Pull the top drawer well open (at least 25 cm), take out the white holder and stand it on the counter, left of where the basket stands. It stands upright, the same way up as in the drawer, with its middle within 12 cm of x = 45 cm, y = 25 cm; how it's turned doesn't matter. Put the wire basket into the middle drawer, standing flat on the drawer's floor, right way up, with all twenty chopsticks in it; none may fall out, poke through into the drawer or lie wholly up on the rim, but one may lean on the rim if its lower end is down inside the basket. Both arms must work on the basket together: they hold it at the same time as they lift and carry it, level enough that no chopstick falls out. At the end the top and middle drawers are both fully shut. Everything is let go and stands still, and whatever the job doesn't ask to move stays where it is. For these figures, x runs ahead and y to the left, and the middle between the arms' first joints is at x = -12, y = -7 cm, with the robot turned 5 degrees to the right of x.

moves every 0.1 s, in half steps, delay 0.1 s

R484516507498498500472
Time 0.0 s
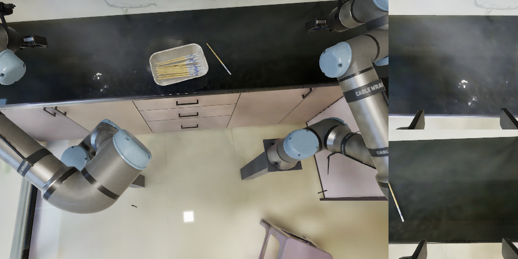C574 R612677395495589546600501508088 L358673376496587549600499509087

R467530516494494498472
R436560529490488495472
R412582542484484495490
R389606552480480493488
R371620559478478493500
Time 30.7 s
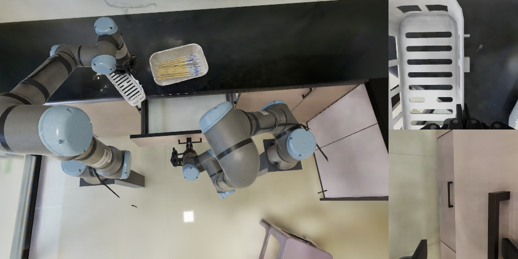C574 R491825323495581558494442581087 L418749396500600499580500560003

R492502686 L409528666500568500497
R492502686 L421546642500558500497
R491500684 L445566599500540500497
R491500680 L463580566500526500497
R491500666 L480574537500514500497
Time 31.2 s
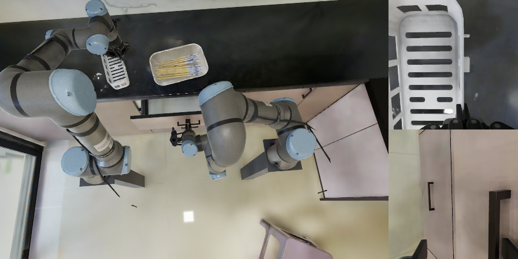C574 R489825351495581558494442581087 L405754419500600500595500531003

R494500654 L489566519500508500497
R495500632 L495552510
R496500614 L498544504
R497502590 L498528502500500500526
R496502572 L498516502500500500526
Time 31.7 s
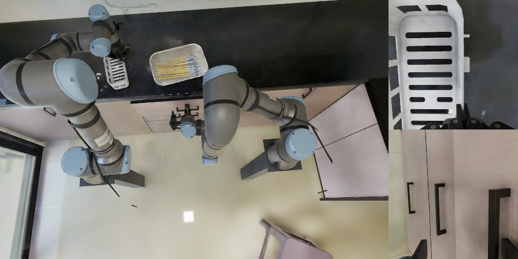C574 R488825372495581558494441581087 L403763423500600499596500526003

R497502550 L498508502502500500526
R498502534 L498504502502500500526
R499502522 L498502500500500500518
R499502516
R501502510
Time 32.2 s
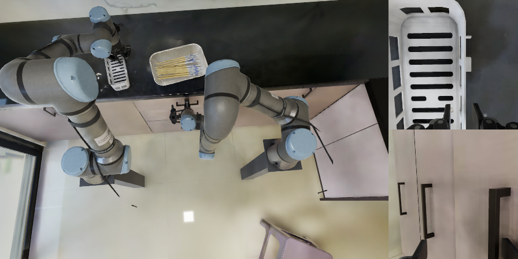C574 R487825380495581558494441581087 L403765423500600500596500526029

R502502506
R502502504
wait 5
R501484488 L502476500
R501466476 L502454500
R502456458 L510414497502500498505
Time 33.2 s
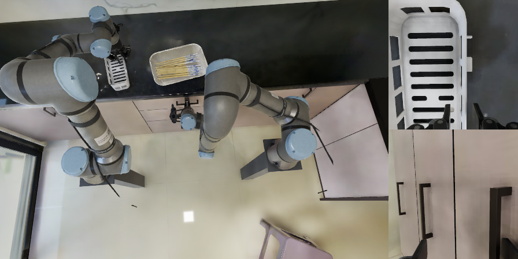C574 R488825381496581558494441581087 L403764423500600499596500526030

R501446442 L516378495502500498505
R504472422 L563398475504500492505
R505498406 L606428455505500488505
R504556422 L639470441505500484500
R503606444 L660502432505500482500
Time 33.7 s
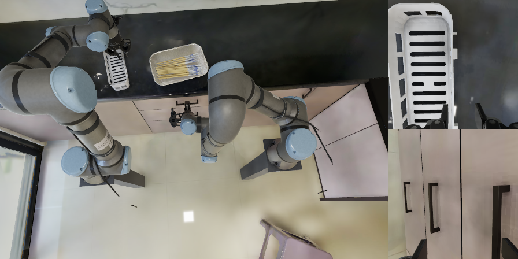C574 R488821372496581558494441581087 L409751421502600500596498526035

R504652468 L658520432505500482500
R501680486 L650526436505500484500
R500686502 L629526445505500486500
R501684516 L611524452505500488500
R500668532 L588520460503500490500
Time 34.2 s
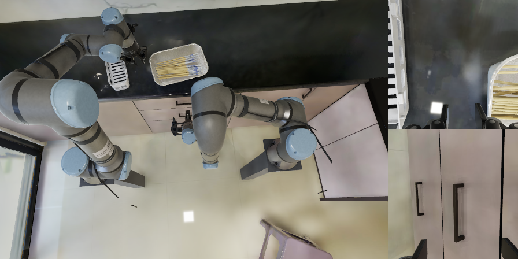C574 R488842367496581558494441581087 L431753411511599503596489526035

R500652546 L568516469502500492500
R499630554 L545510478502500494500
R497610556 L529506487
R497590550 L516502493
R498572540 L510500497
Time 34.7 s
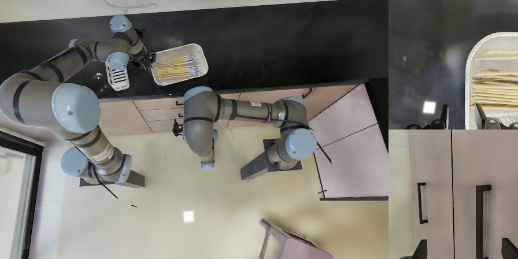C574 R488866374496581558494441581087 L441756407515599504595485526035

R498560532 L506500496
R499552524 L504500498
R499544520
R497540516
R498528506
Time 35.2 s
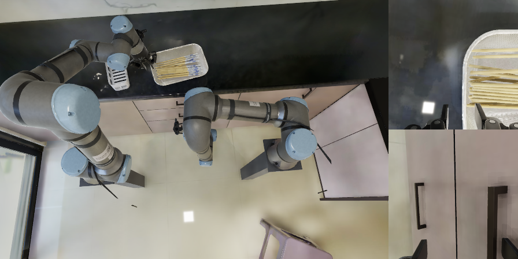C574 R488873379496581558494441581087 L442756407515599504595485526035

R498518494
R501510484
R501504474
R502502458
R503500444
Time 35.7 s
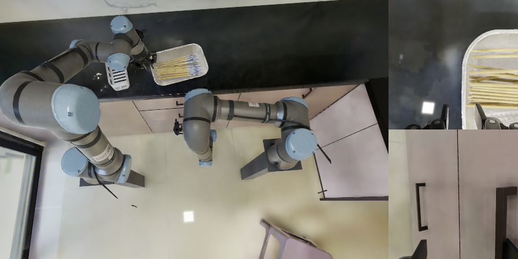C574 R488876378495581559494441581088 L442756407515599504595484526035

R506500422
R507500402
R508500376
R510500354
R510498336
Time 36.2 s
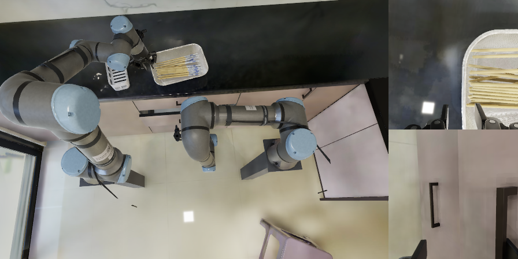C574 R489876366495581559494441581088 L442756407515599504595484526035

R511498322
R512498314
R512498310
R512496308
R512496306
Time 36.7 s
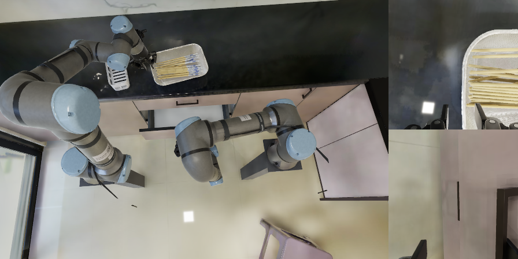C574 R491876341496581559494441581088 L442756407515599504595484526035

R512496308
R512496310
R511496322
R511496334
R509496356
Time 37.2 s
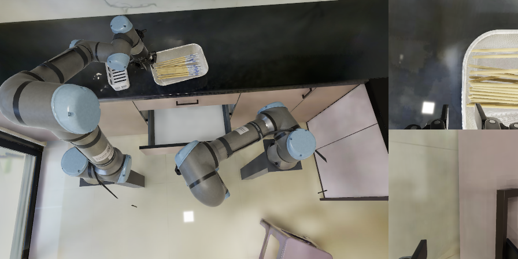C574 R493876313496581559494441581088 L442756407515599504595484526035

R507496374
R505496400
R504496422
R501496446
R500496466
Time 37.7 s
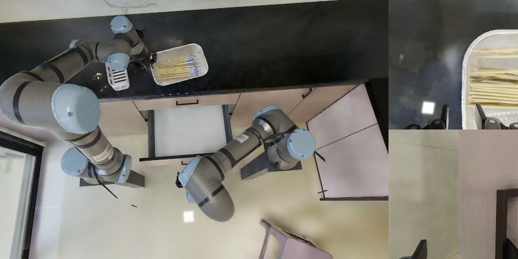C574 R494876296496581559494441581088 L442756407515599504595484526035

R499496480
R499496488
R498496492
R496496494
R498498496
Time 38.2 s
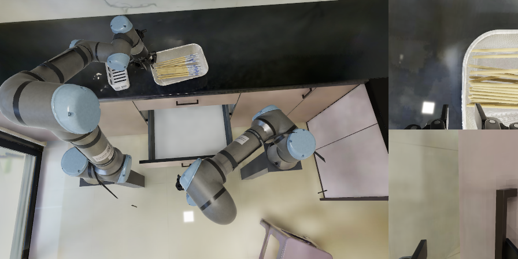C574 R494876293496581559494441581088 L442756407515599504595485526035

hold
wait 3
R500480496
R500460492
R501432488
R503412486
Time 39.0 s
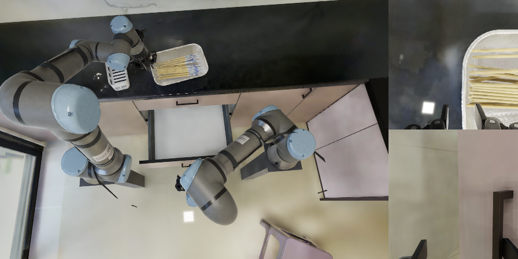C574 R494874292495581558494441581088 L442756407515599504595484526035

R505376482
R505348478
R507320484500504500500
R508302492498506500500
R513294521494514504460
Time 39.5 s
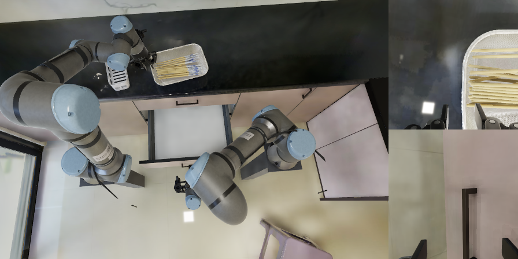C574 R493855289495581558495442581088 L442756407515599504595484526035

R518294547490520505460
R522302581486528509460
R525312605483534511490
R528322626479540515468
R529328638479542515483
